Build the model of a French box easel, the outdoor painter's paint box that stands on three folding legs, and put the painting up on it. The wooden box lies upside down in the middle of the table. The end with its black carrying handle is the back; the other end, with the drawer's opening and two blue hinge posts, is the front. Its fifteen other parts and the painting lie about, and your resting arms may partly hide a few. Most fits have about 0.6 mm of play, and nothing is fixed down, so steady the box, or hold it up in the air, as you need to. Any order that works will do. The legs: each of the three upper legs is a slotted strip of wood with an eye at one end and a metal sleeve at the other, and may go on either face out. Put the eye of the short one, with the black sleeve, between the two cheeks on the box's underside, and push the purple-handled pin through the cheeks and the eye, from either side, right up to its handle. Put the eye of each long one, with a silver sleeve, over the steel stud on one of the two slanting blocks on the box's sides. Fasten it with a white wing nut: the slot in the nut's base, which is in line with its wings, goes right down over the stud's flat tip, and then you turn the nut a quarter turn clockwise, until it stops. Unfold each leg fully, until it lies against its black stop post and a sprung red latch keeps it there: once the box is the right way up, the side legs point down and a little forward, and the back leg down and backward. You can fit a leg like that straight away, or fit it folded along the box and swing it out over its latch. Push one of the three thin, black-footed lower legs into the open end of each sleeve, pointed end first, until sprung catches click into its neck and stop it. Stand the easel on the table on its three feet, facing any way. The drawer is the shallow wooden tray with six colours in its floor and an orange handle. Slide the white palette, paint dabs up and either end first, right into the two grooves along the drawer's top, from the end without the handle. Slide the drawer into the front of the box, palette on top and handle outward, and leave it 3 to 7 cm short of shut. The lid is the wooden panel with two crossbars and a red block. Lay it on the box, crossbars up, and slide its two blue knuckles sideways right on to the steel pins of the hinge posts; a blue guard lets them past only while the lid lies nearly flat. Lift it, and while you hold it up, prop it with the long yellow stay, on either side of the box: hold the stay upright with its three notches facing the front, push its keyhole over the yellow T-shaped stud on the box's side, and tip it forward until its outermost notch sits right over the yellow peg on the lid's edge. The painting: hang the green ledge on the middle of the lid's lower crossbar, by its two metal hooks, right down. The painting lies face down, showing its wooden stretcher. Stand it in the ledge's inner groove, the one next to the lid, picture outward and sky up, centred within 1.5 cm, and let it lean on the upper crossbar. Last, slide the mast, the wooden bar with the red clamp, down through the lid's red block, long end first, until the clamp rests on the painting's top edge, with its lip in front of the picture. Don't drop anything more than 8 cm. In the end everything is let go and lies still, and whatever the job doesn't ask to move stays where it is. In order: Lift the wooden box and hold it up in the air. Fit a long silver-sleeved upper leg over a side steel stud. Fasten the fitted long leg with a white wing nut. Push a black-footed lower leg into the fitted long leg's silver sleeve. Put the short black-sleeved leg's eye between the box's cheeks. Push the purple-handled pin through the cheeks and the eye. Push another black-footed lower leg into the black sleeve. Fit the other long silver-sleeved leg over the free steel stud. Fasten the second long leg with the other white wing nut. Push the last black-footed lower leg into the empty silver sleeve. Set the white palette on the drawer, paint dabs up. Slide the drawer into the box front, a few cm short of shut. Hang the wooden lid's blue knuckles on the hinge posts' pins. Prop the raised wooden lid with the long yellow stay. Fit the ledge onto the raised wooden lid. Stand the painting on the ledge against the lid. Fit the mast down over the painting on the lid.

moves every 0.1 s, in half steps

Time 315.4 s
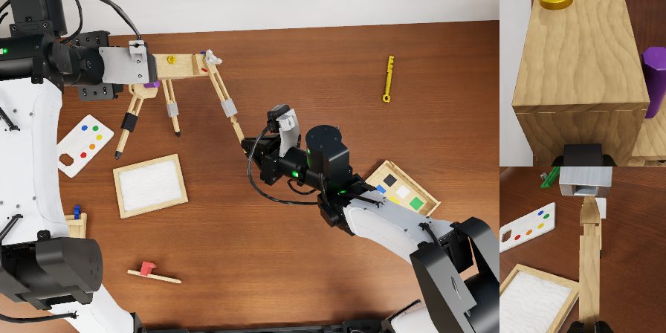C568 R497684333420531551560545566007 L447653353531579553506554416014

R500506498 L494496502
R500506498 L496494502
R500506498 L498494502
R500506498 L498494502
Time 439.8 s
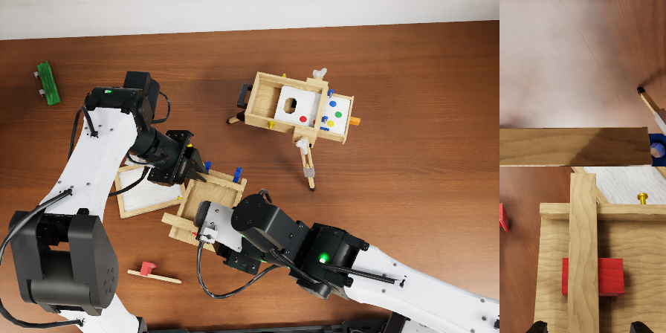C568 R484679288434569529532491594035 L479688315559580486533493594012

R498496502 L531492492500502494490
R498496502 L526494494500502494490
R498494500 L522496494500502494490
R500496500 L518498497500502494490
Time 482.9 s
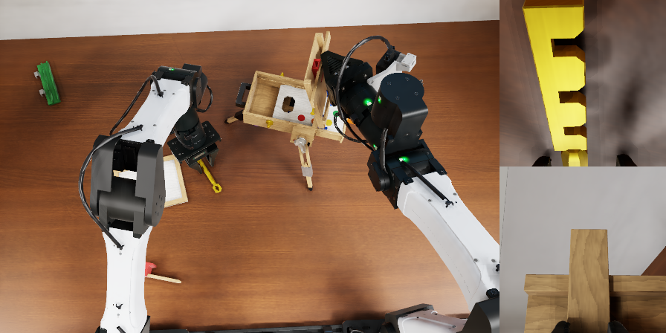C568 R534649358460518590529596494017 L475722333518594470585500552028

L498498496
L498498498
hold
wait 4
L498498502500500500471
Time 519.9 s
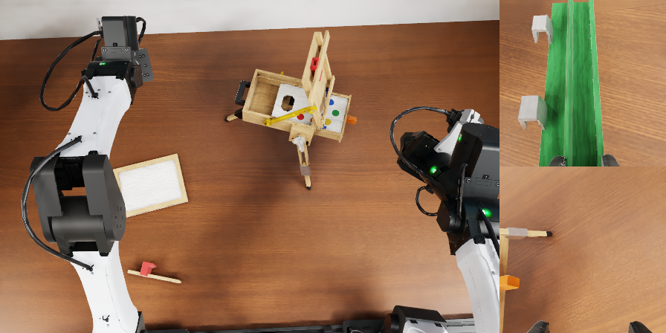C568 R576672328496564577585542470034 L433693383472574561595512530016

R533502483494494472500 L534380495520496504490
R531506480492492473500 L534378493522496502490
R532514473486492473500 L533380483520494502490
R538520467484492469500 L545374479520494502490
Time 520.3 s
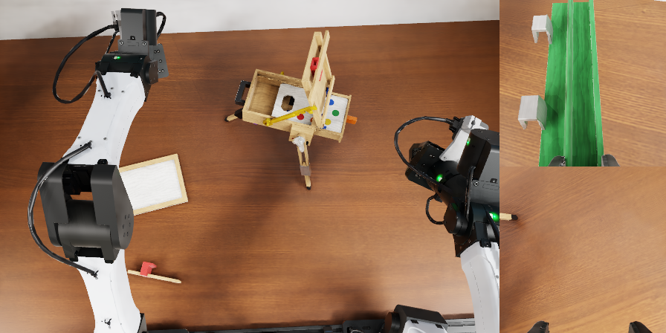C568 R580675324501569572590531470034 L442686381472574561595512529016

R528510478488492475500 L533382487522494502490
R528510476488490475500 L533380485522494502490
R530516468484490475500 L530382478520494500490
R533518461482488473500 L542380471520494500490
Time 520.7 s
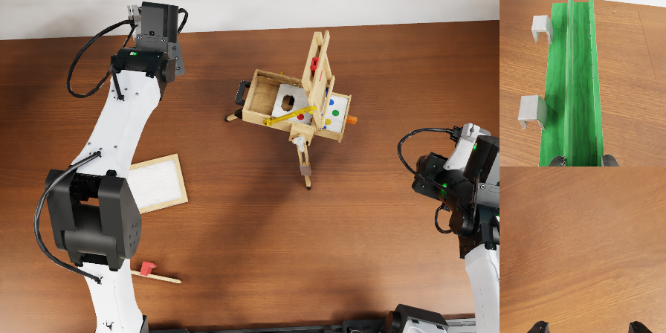C568 R584678318505575566594519472034 L451679378472573562595512528016

R526512474486490479500 L531386480522496500490
R524514472484488479500 L530384476524494500490
R525518464480486477500 L530386470524494498490
R529520458478486476500 L541382463524494498490
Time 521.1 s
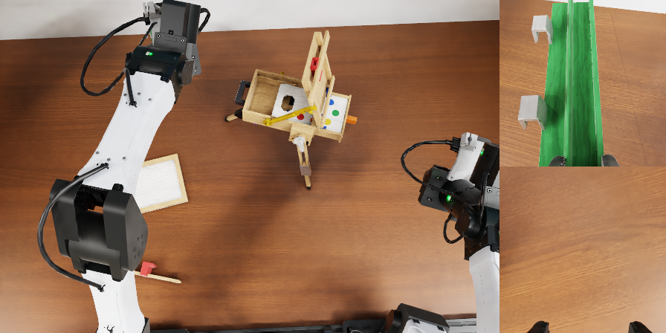C568 R587681313508580559596509475034 L460673374473572564596511527016

R522510472486488479500 L528390472522496498490
R515504487493490485500 L526390468524494496490
R508502493495494490500 L525390464524494496490
R506504494496498494500 L537386455524494496490
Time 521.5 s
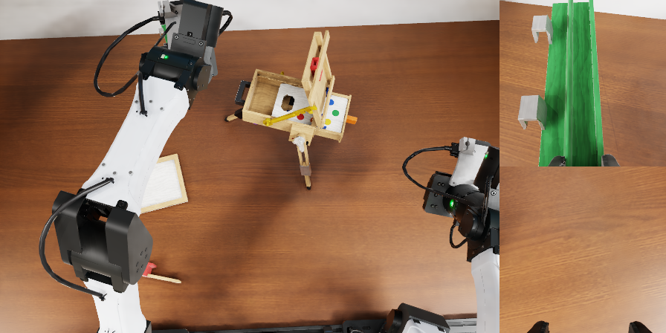C568 R589682311510581557598502479034 L469666369475570567596509526016

R506504494496498496500 L525396464522496496490
R504504494 L523394464524494494490
R504502496 L521394458524494494490
L532390449526494494490
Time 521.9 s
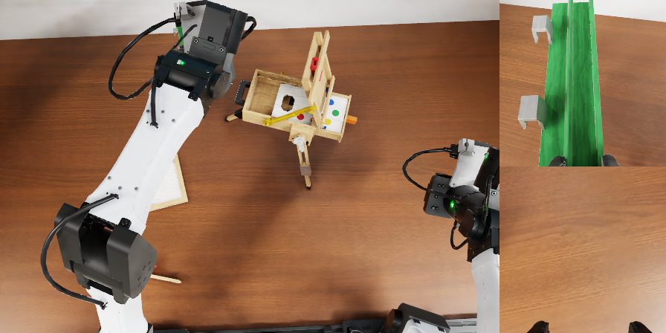C568 R589682310511582556598501480034 L477660364477569569596507525016

L521398460524496494490
L517396459525494492490
L516398453525494490490
L530396442525496490490
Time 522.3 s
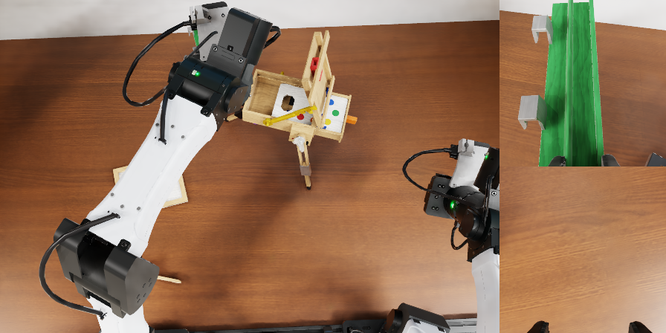C568 R590682310511582556598500480034 L485653358480566573597504524016

L516406453523496490490
L512408453523494490490
L512410449523494488490
L525404438525496486490
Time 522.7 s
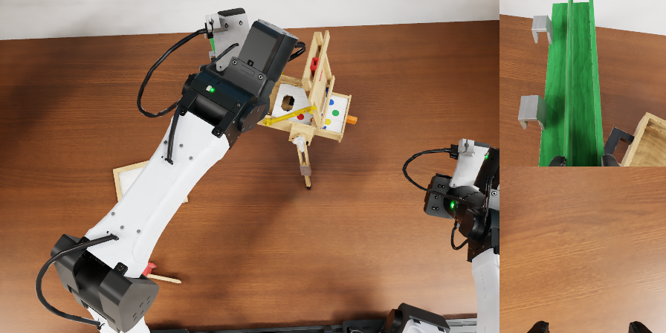C568 R590682310511582556598500480034 L493647351484563576598499522016

L510410451523496486490
L506412449523496486490
L508416445523496484490
L523414434523498482490
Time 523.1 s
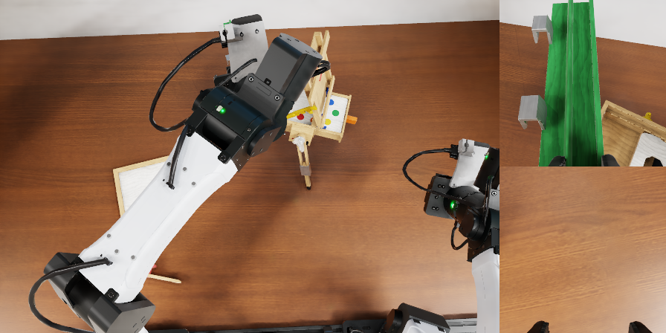C568 R590682310511582556598500480034 L501640343490559580598492519016

L508426447519496487490
L504432450519496485490
L508432445519496483490
L519426432520500478490
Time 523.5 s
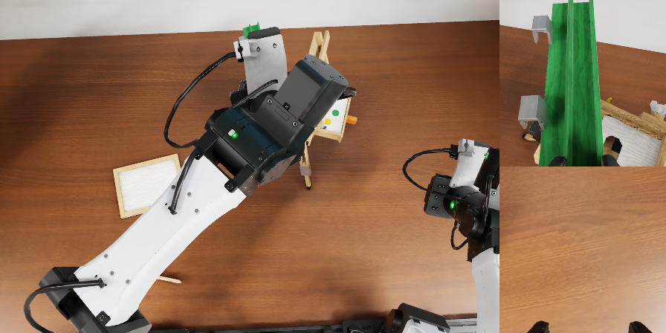C568 R590682310511582556598500480034 L508635335496555583598484515016

L504436448519498483490
L504446450517498481490
L514456449517500481490
L531458437516504477490
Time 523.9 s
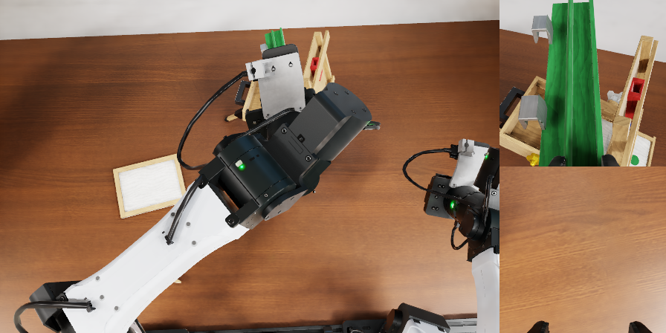C568 R590682310511582556598500480034 L516631326505551586596475509016

L513462455515502481490
L513472463513502481490
L522482466513504481490
L541490459512510479490
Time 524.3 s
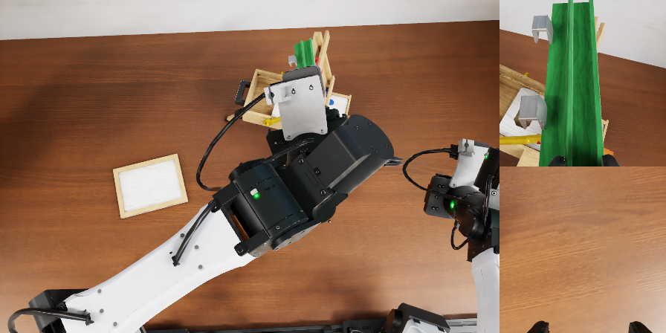C568 R590682310511582556598500480034 L525630320515546587593464502016

L520490470509506487490
L515502485507506491490
L522512498507508491490
L536530499508512495490
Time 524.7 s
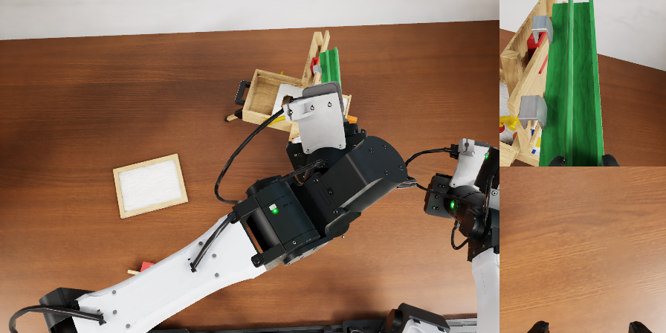C568 R590682310511582556598500480034 L533634318522542588591458497016

L522522496504512500490
L519538509503512508490
L522552522503514510490
L527572534503516514490
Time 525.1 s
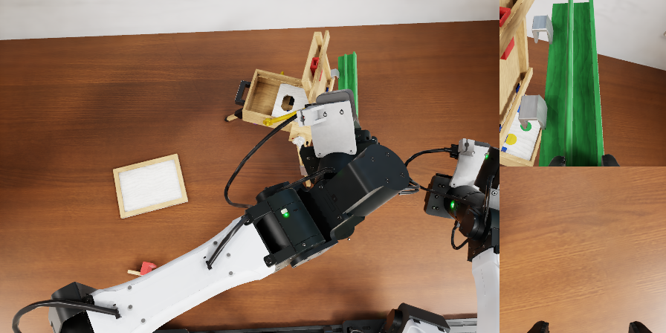C568 R590682310511582556598500480034 L539639319529539587589456490016

L516562525501512516490
L503562534501510518490
L499556542503510514490
L498564548503510516490
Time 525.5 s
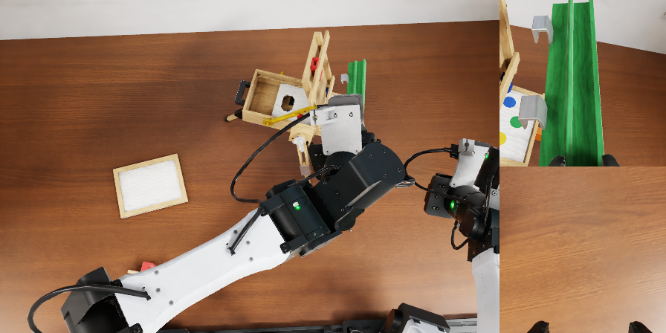C568 R590682310511582556598500480034 L543649324532540586590460485016

L495560538501510518490
L490554531501510518490
L488538529505510514490
L484534531505508512490
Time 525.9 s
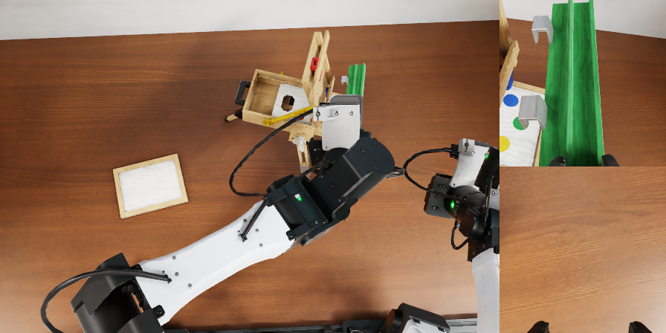C568 R590682310511582556598500480034 L544657328534541585591464481016

L482536529503506512490
L484532525501504512490
L484524521503504510490
L483518519503504508490
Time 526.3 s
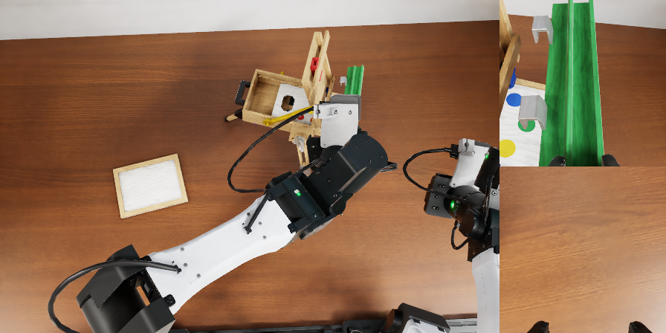C568 R590682310511582556598500480034 L545661331534542584592467479016

L481518519503504508490
L481520519503502508490
L484520521503502508490
L483516517503502508490
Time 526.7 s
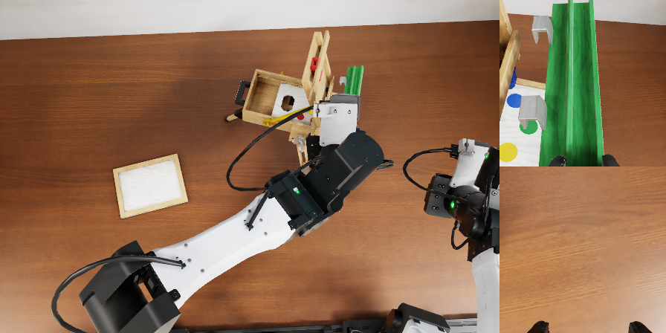C568 R590682310511582556598500480034 L545664332535542584592469477016

L481510513502502506490
L481504511502500506490
L481502511
L481500511
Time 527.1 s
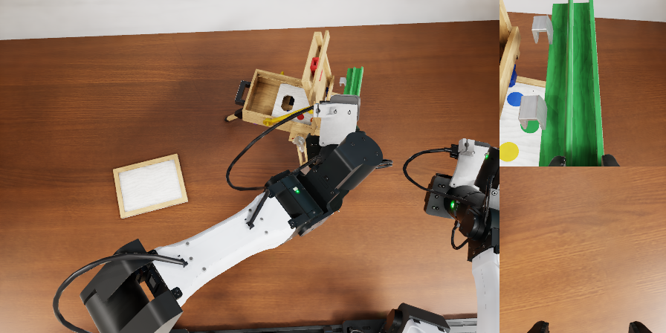C568 R590682310511582556598500480034 L545665332535543583592470477016

L481500511
L485500509
L490496505
L496492500
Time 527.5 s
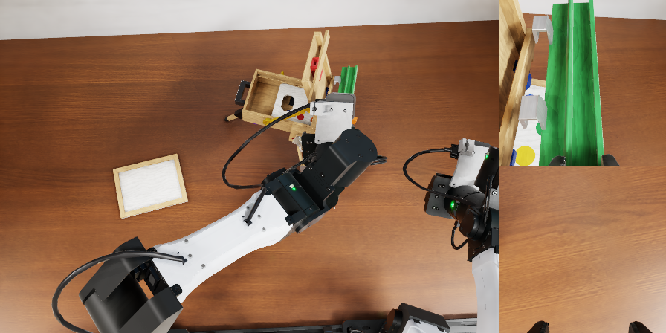C568 R590682310511582556598500480034 L543666334533543584593472477016

L498490498
L498490498
L498488500
L498490500
L498488500
L498490498
L498490498
L498490498
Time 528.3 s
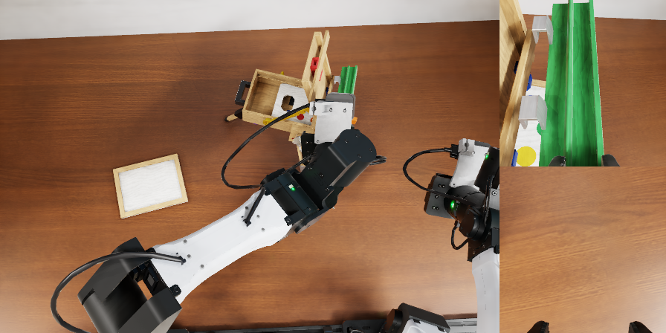C568 R590682310511582556598500480034 L542666334534543584593472477016

L500494500
hold
hold
hold
L496502502498502500490
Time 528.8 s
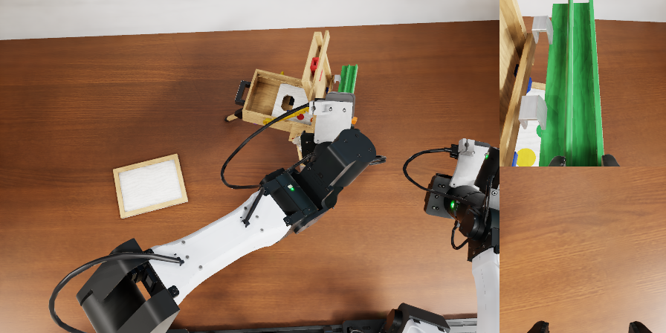C568 R590682310511582556598500480034 L542665334534543584593472477016

L492504505494502502490
L490506505492504503490
L492504503492506503490
L496498502492506501490
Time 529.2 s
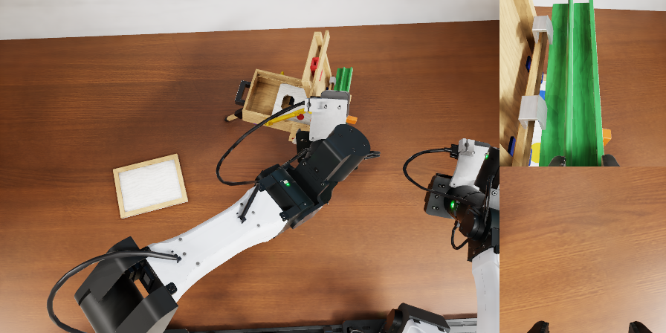C568 R590682310511582556598500480034 L540667334534547582593473477016

L496496500492508503490
L498490500496506500490
L500486502
L500488504
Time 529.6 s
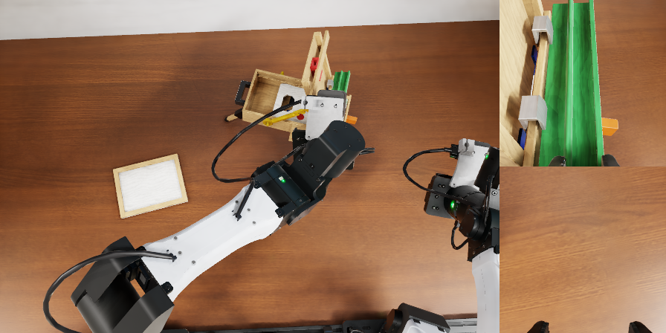C568 R590682310511582556598500480034 L539668334535550579593473476016

L498490502
L496492502
L496494502
L496496502
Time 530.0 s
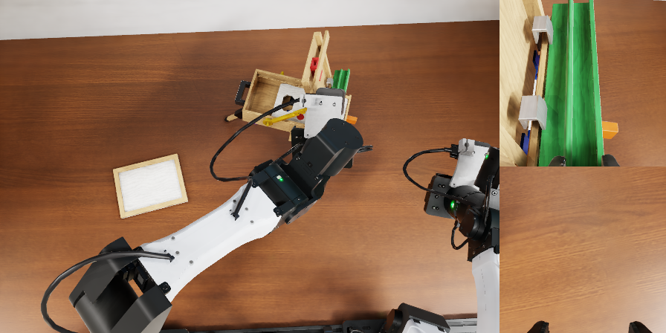C568 R590682310511582556598500480034 L539667335536549579593472475016

hold
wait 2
L500504498
L504508498
L506510496498502502490
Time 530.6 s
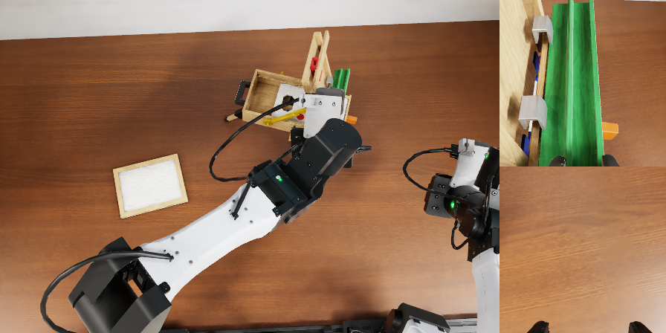C568 R590682310511582556598500480034 L539667335536549579593472475016

L508514495
L508518495
L508520493500502504490
L508524493
L508526493500500504490
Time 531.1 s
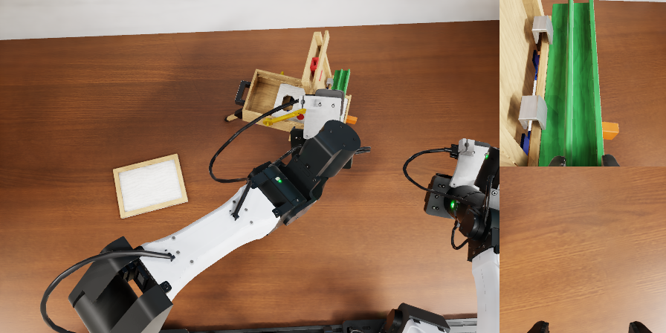C568 R590682310511582556598500480034 L539668335537548580593472474016

L506522494
L504520496
L504520496
L504520496
L504520496
L504518496
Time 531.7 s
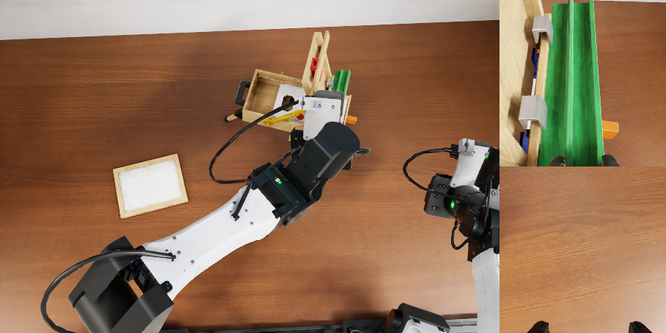C568 R590682310511582556598500480034 L539669335537548580592472474016

L502516496
L502516498
L502514500
L502514500
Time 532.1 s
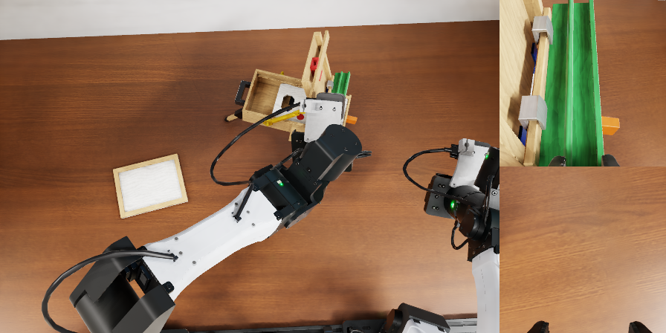C568 R590682310511582556598500480034 L539670334536548580593473475016

L500510502
L500504502
hold
hold
L498502502500500500514
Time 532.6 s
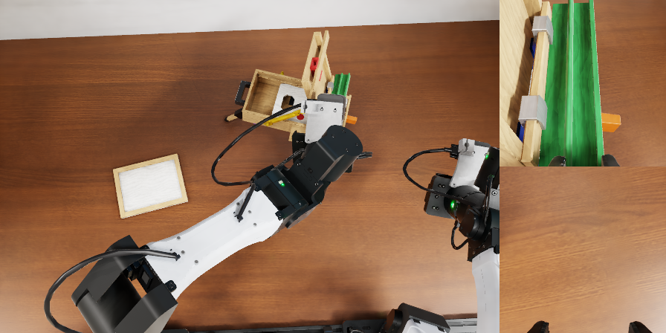C568 R590682310511582556598500480034 L539670334536549580593473475017

L498502502500500500509
L498502502500500500507
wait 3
L491484489
L484466477
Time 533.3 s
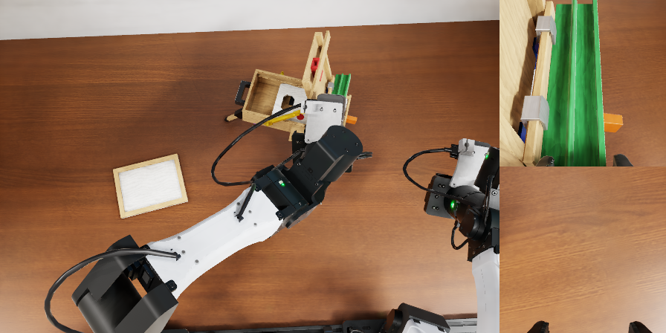C568 R590682310511582556598500480034 L539671334535549580593474475026

L473450466
L469430460
L480430469505500492500
L491440481505500490500
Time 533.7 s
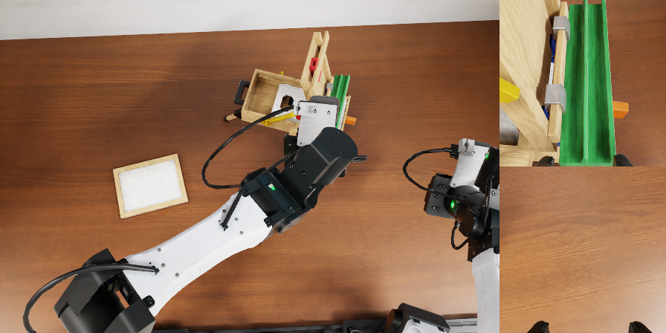C568 R590682310511582556598500480034 L535667330534551579594476475026

L497460486503500492500
L499468488504500494500
L501466488503500492500
L501466488503500492500
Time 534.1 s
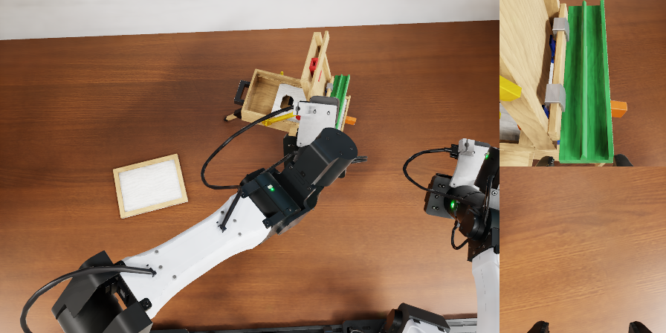C568 R590682310511582556598500480034 L535666330534551579594476475026

L499468490503500492500
L498474496504500494500
L498486498
hold
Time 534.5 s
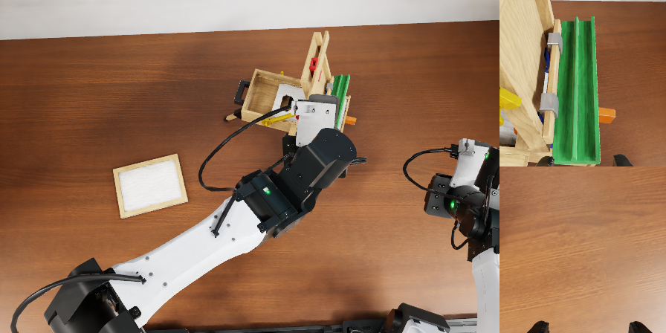C568 R590682310511582556598500480034 L535662329536549580593473475026

hold
hold
L484488479496494498500
L467474458490490499500
L462462451490488495500
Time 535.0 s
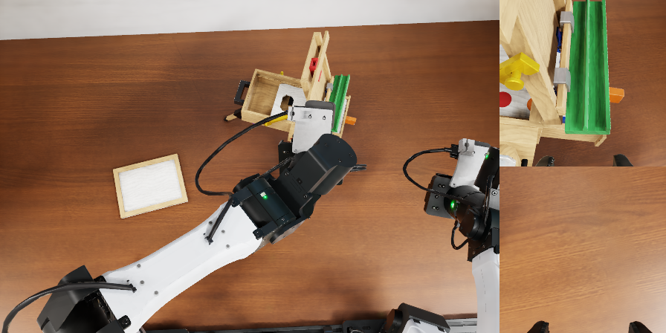C568 R590682310511582556598500480034 L531662324533554578594475478026

L446464478487478489500
L430482503479468488500
L449490516485472489500
L448488532487468483500
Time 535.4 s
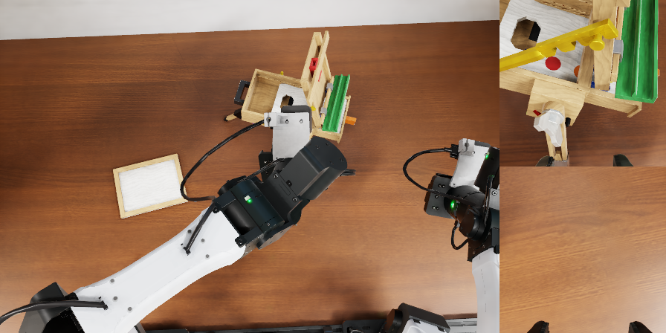C568 R590682310511582556598500480034 L523662320525562575596472491025

L441492539483466483500
L425500546477460482500
L429504547476458480500
L435516545474458480500
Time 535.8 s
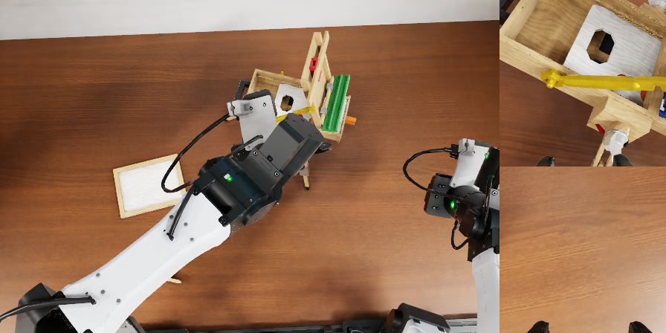C568 R590682310511582556598500480034 L509662325512569571594469515025

L441528545472460480500
L441538543470460480500
L441540541472460480500
L441538539472458480500
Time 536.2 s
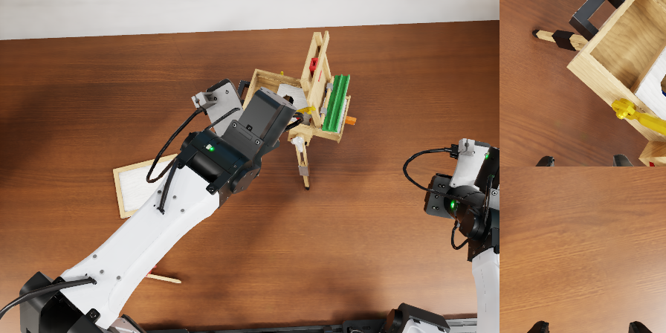C568 R590682310511582556598500480034 L497667330501578562585467540025

L441538539474458480500
L441540537474458480500
L438540533474458480500
L438540529474458480500
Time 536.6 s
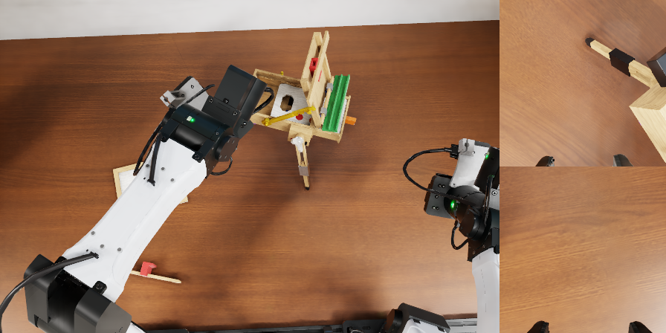C568 R590682310511582556598500480034 L485672334493586551571469563025

L440540529476456480500
L440540525476456480500
L440542523476456480500
L439540521478454480500
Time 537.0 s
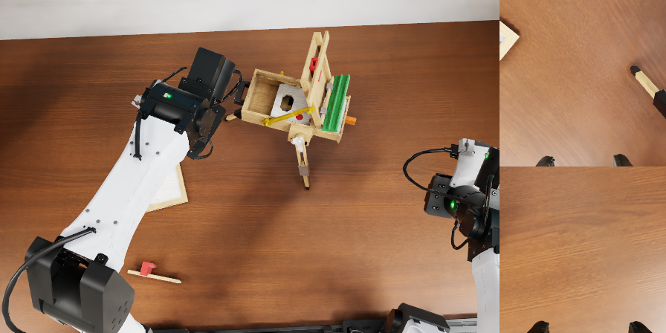C568 R590682310511582556598500480034 L473677336489592538552473581025

L439540519478454480500
L439540517478454478500
L439542515478454478500
L441542513478454480500
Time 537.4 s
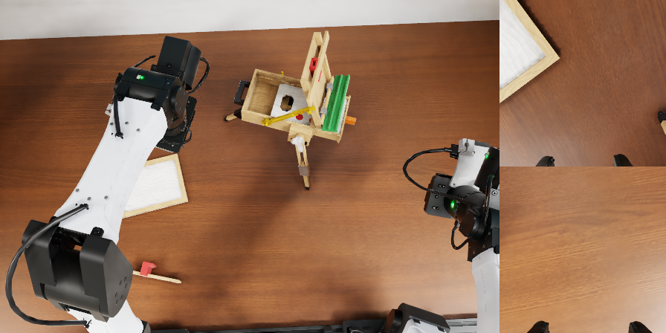C568 R590682310511582556598500480034 L462682337488596525529480593025

L443544510480454479500
L442544508480454479500
L440544505480452479500
L446542504480454479500
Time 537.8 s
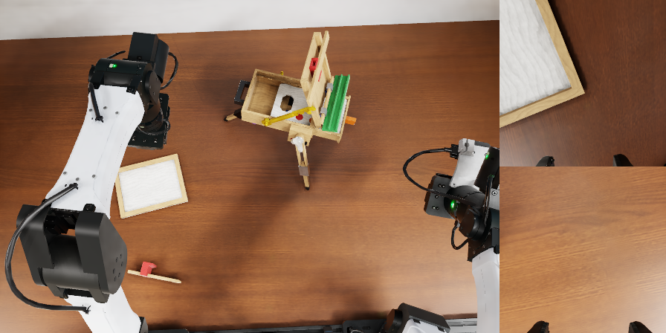C568 R590682310511582556598500480034 L451687337490599513505487599025

L454540503482458479500
L464536503487466481500
L472534502489472485500
L478532502489478487500
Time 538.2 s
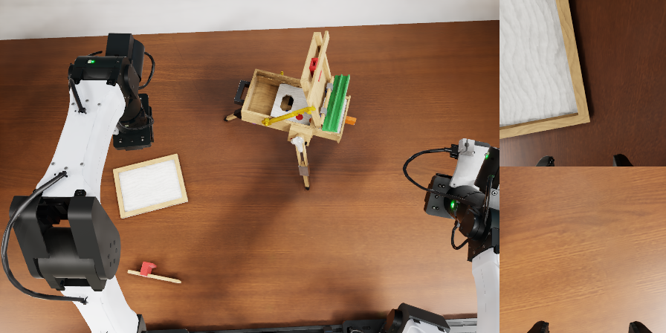C568 R590682310511582556598500480034 L445690336494600506488493599025

L482534501489480489500
L484532503489482489500
L484530503491484489500
L484528503491486489500
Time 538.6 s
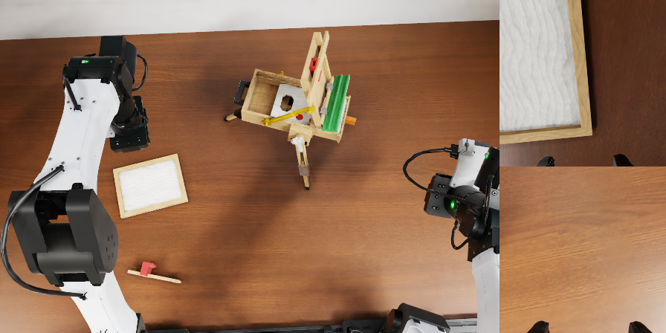C568 R590682310511582556598500480034 L443693336497600503480496598025

L484528503491486491500
L486528503491488491500
L490524503493490490500
L494520502495492492500
